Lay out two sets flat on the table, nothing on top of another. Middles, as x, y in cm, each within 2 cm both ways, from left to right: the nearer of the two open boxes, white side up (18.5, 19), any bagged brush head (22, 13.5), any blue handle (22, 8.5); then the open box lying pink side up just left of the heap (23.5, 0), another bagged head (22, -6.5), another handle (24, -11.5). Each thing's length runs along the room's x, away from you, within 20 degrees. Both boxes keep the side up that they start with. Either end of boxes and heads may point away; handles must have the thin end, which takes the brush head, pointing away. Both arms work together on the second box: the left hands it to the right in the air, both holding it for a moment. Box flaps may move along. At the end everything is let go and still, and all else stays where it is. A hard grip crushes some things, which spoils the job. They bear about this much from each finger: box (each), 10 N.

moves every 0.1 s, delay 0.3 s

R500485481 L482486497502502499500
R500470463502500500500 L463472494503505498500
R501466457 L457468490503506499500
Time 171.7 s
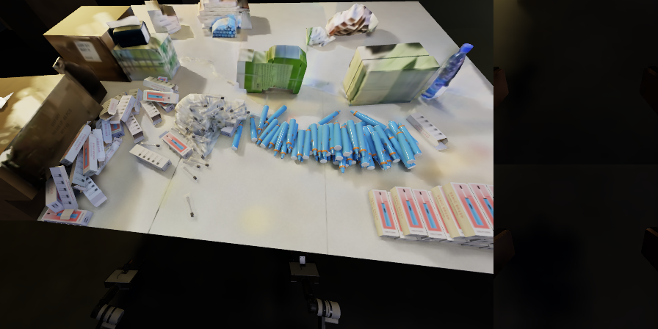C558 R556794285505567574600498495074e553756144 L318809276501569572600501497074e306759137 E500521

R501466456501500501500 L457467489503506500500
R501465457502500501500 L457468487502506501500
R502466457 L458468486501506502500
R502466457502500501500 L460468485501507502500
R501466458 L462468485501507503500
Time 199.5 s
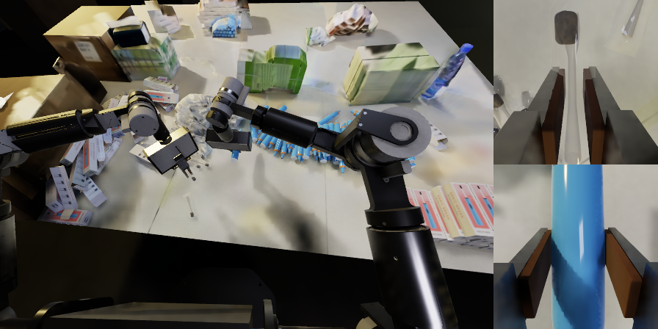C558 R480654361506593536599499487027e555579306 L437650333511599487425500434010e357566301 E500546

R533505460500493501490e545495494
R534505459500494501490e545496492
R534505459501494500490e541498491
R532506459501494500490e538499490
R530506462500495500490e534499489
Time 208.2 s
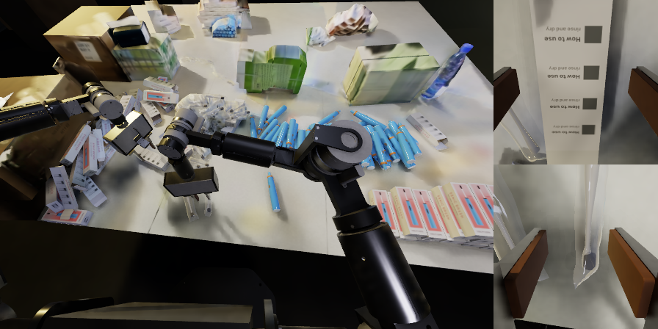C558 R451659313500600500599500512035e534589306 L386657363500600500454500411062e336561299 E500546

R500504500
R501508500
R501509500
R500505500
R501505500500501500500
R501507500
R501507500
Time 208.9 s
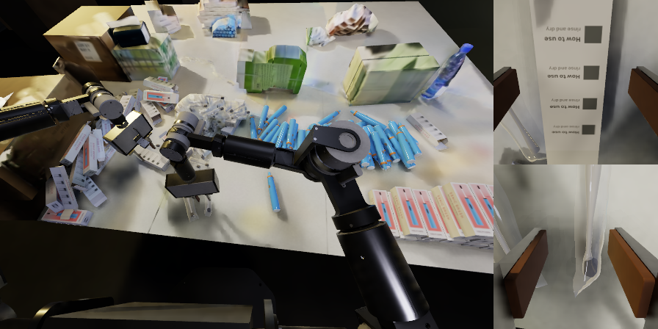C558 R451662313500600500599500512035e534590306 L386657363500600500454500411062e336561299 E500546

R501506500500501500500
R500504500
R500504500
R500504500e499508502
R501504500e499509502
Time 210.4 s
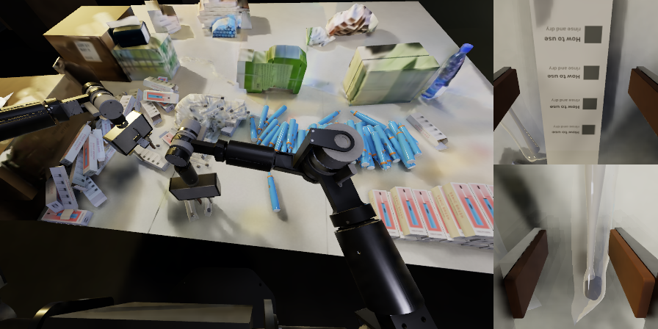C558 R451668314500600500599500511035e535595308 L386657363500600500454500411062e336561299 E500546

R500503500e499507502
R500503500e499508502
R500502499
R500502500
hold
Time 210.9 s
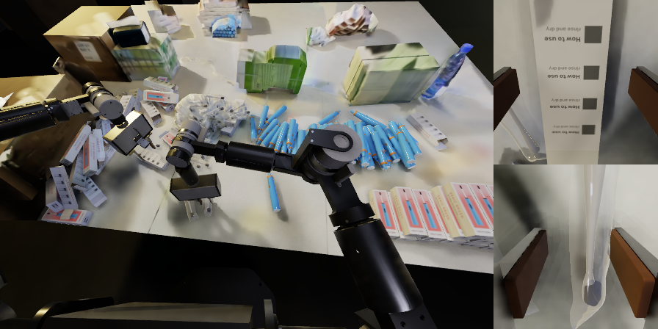C558 R451669314500600500599500511035e535597309 L386657363500600500454500411062e336561299 E500546

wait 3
R499500500
R497500500500501499500
R496499500
R496498499
R497498499
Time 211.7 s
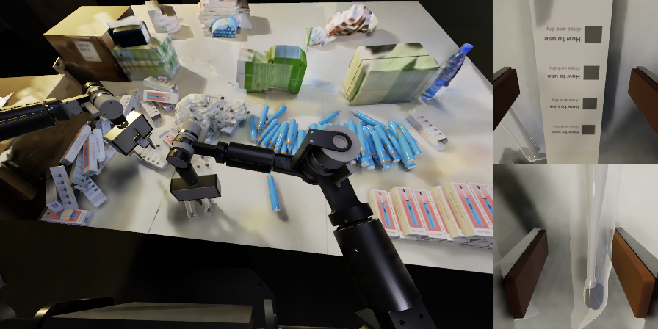C558 R451670314500600500599500510035e534598309 L386657363500600500454500411062e336561299 E500546

R496498500
R496497500
R497496499
R498495499
R499494500
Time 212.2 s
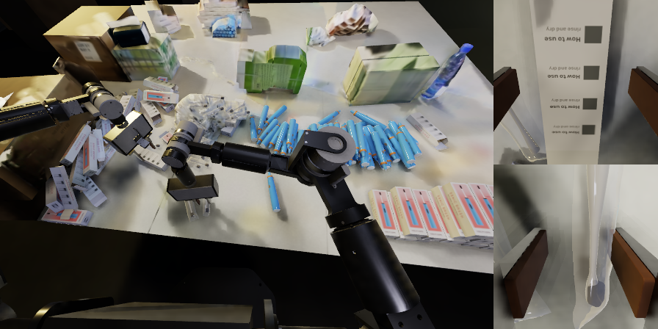C558 R449669314501600500600499509035e532597308 L386657363500600500454500411062e336561299 E500546

R499489500e499500500
R498484500e499497499
R497482500
R497479500
R498487500
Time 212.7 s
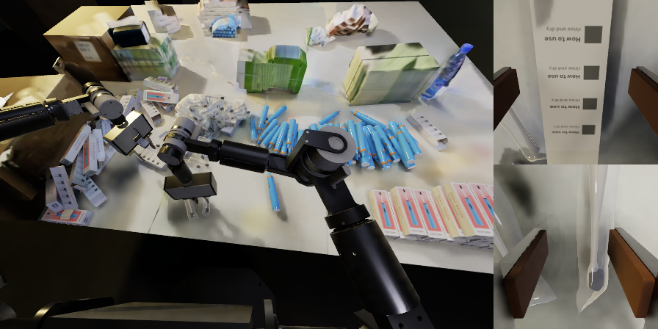C558 R448665313501600500600499509035e531596307 L386657363500600500454500411062e336561299 E500546

R499497500
hold
hold
R502500501499499502500e506500502
R506500507498498506500e521498507
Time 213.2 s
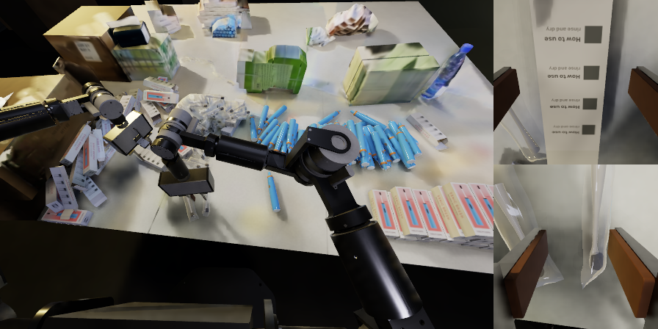C558 R447659313501600500600499510035e531593306 L386657363500600500454500411062e336561299 E500546

R513500514496497510500e538496510
R520498518495497514500e554494512
R526496519494497517500e568493510
R532493518494498520500e578493505
R535490517494501522500e585495499
R537486516495504523500e585497492
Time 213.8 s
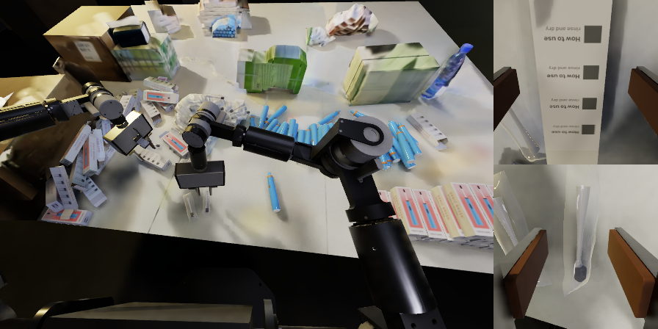C558 R453658319482598493597519515034e549592309 L386657363500600500454500411062e336561299 E500546

R538484515496506522500e581498485
R537484514497508520500e572500480
R532485512498508517500e560501479
R525488509498507512500e544502482
R515493506499505507500e525501489
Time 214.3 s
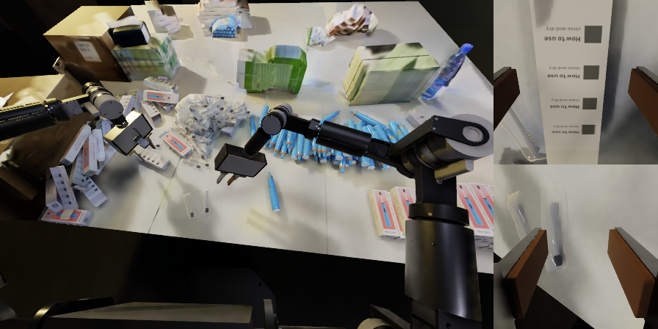C558 R470651326443581488581558508034e590590306 L386657363500600500454500411062e336561299 E500546

R506497503500502503500e510500495
R502499500
hold
hold
hold
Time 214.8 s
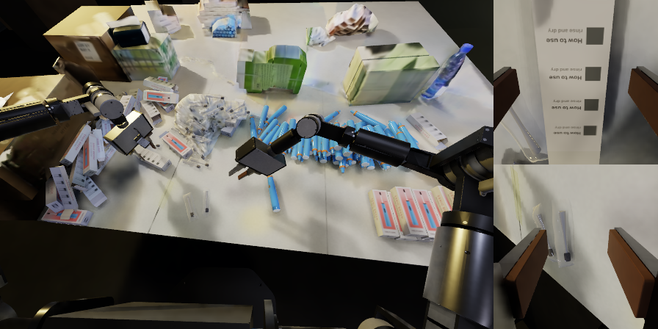C558 R479647330429570492571571500034e607590299 L386657363500600500454500411062e338561299 E500546

L518497493500507500500e510498499
L565492474502523500500e534493496
L613491445503540500500e560489490
L633498415501551501500e576490484
L624509396500553501500e578495479
L594516398498545502500e565499478
L553513430498529502500e542501485
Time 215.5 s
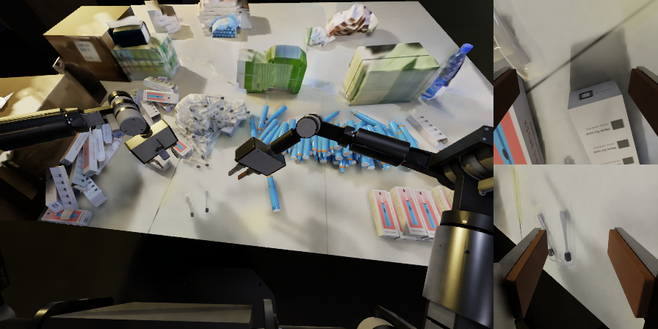C558 R479647330429570492571571500034e607590300 L420654346501600502420502440062e353558296 E500546

L519506472499511501500e516501493
L503501495
hold
hold
hold
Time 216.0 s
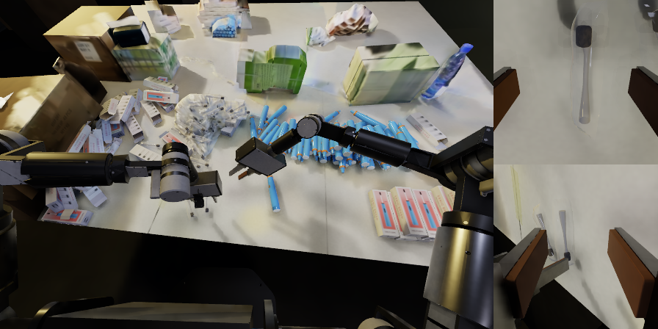C558 R479647330429570492571571500034e608590299 L453659311500600500400500491062e377558289 E500546

L499506501500500500471
L497512501500500500471
L497508501500500500488
L499508500
L500512500e497510510
L499508500e495510510
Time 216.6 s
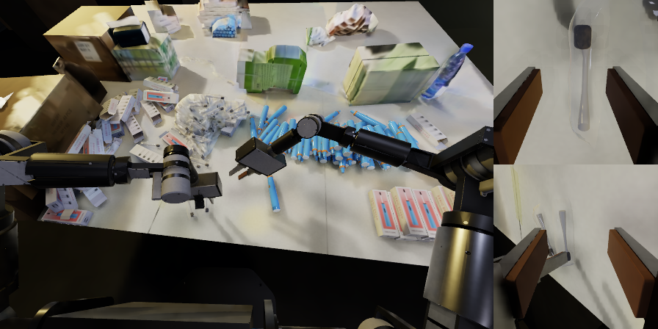C558 R479647330429570492571571500034e608590299 L453662311500600500400500491035e377559290 E500546

L498508499
L497512500
L497508500
L497506500
L496507500e493507508
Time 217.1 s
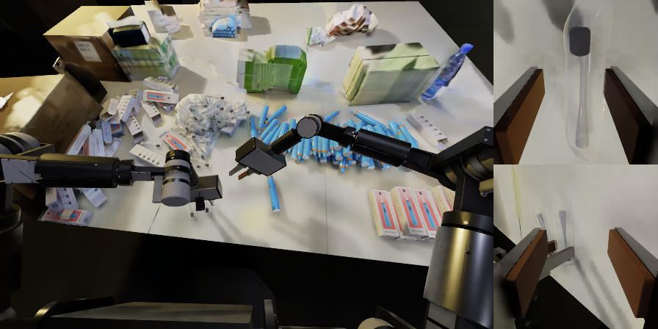C558 R479647330429570492571571500034e608590299 L452667311500600500400500491033e376562293 E500546

L497504500500500500467e494507508
L500501500500500500467
L500500500500500500488
L500500500500500500489
L500500500500500500489
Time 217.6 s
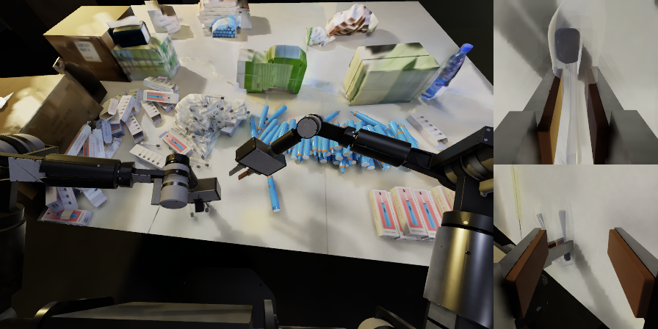C558 R479647330429570492571571500034e608590299 L451670311500600500400500491012e375564295 E500546

hold
L500492500
L500484500
L504473502
L507465504
L505479502e499499500
L502495500e498503503
hold
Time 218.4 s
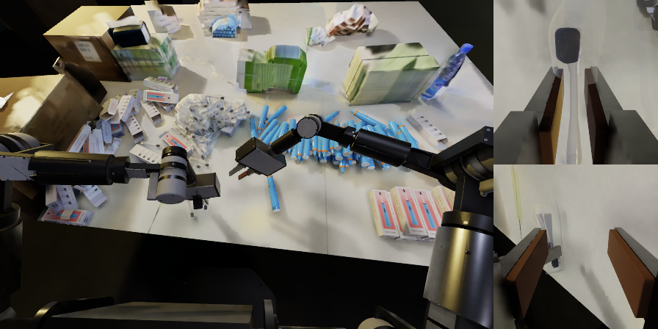C558 R479647330429570492571571500034e608590299 L452661312500600500400500491011e374562294 E500546

hold
hold
L518497506500503494490e500506505
L550491517501508482490e499516512
L554488518501508480490e499518513
L525494509500504491490e499510507
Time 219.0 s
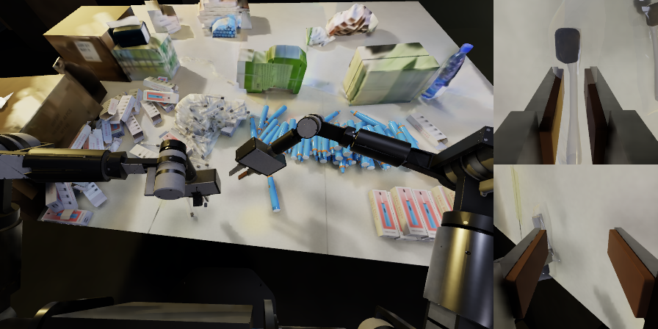C558 R479647330429570492571571500034e608590299 L454657312502600500400502492011e374562294 E500546

L504499502
hold
hold
hold
R490507497496496501500e488511510
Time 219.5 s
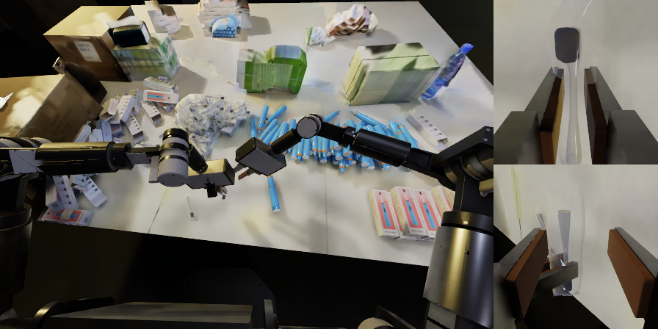C558 R479647330429570492571571500034e606591300 L469654317521598500402521500011e374567298 E500546

R471518490488488503500e467533525
R467520487487487504500e462539526
R482510493494494503500e481521512
R495502498
hold
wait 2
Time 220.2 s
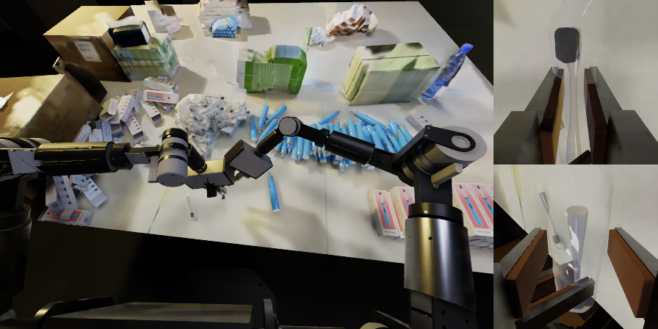C558 R469653326429565473568574500034e596601308 L469654317521598500402521500011e373567297 E500546

R500500500500500500466
R500500500500500500466
R500500500500500500484
R500500500500500500484
R500500500500500500484
hold
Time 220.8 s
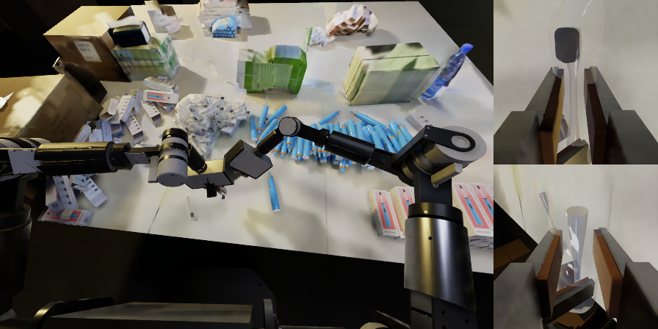C558 R469653326429565473567574500017e596601308 L469654317521598500402521500011e373567297 E500546

hold
hold
hold
L500500500500500500540
L500500500500500500540
L500500500500500500536
L500500500500500500512
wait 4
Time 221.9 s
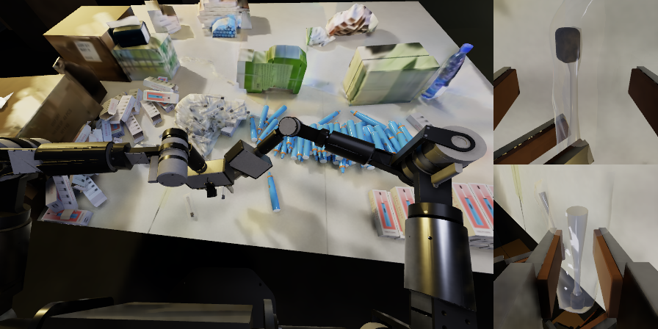C558 R469653326429565473567574500017e596601308 L469654317521598500402521500062e373567297 E500546

L497489500
L495477500
L485471498
L474469496
L465470495
L461471494
L477483497
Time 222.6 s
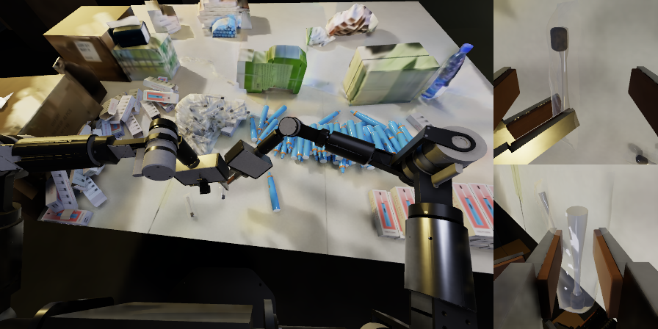C558 R469653326429565473567574500017e596601308 L464645317521598499402521501062e368563296 E500546

L495495500
hold
hold
L493502509500495501500e497499500
L474509532499484503500e489501502
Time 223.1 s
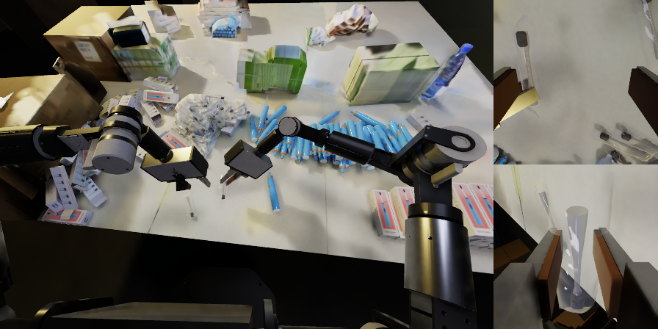C558 R469653326429565473567574500017e596601308 L452636315521598500402521501062e355557295 E500546

L448517558497471505500e480503505
L424525574496460506500e472505507
L406530576495455507500e468507508
L396531568495455508500e468509508
L399530554495458507500e471509507
L416525536496466506500e476508505
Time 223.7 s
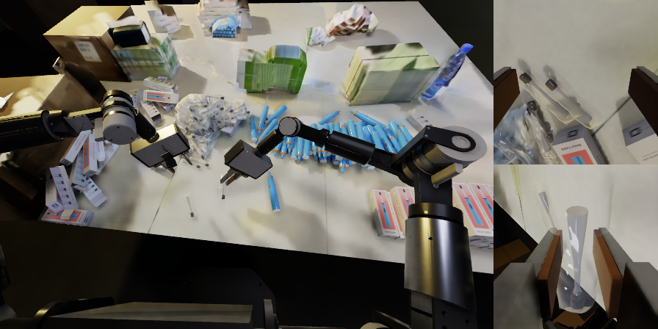C558 R469653326429565473567574500017e596601308 L427645342512599503413512452062e347559297 E500546

L447515519498480504500e485505503
L480506507499493501500e494501501
L496501501
hold
hold
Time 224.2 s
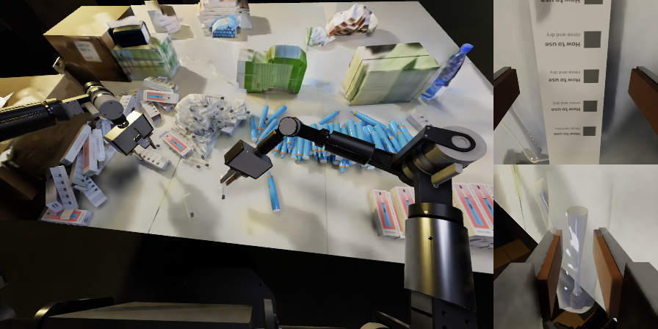C558 R469653326429565473567574500017e596601308 L387656363500600500452500412062e335562300 E500546

hold
R498501500500499498490e495499502
R493504501501497495490e482499506
R486508501503495490490e466498510
R481511501503493485490e449497512
R477512501503493481490e436497511
R476512500504494479490e428497507
